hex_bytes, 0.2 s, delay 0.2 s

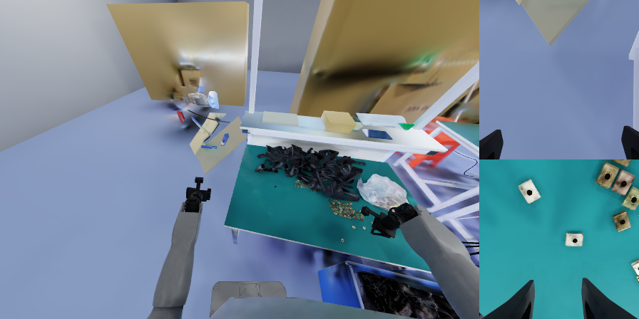R 702 765 217, -1 100 0, 71 1 70, 35. L -245 734 438, -11 62 78, 99 17 1, 89. Base. Camera 817, 0 72 69, 100 0 0

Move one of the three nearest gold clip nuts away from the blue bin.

8368198638227FA7E89B980080080080080080002D800800800
